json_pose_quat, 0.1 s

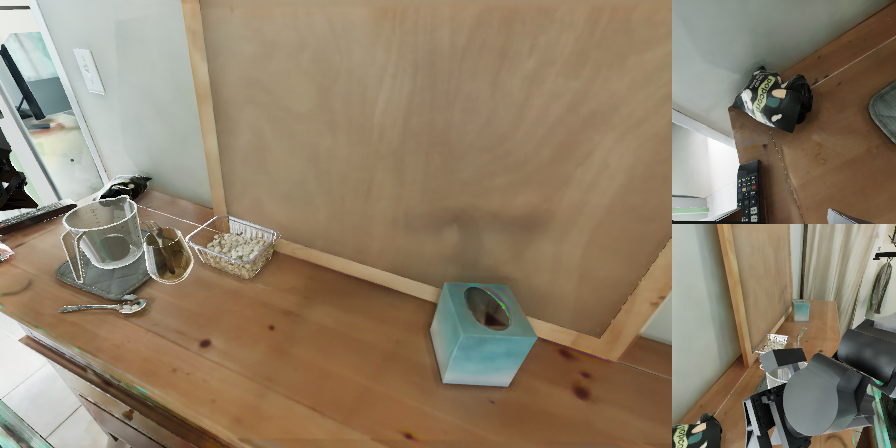R 348 366 124, 80 0 -59, -29 -87 -40, 73. Camera 71 -577 531, 75 35 -56, 45 -89 4
{"arm": {"position": [0.348, 0.366, 0.124], "rotation": [0.116, -0.863, 0.228, -0.435], "gripper": 0.073}}

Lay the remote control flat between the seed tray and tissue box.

{"arm": {"position": [0.351, 0.402, 0.097], "rotation": [0.066, -0.863, 0.162, -0.474]}}
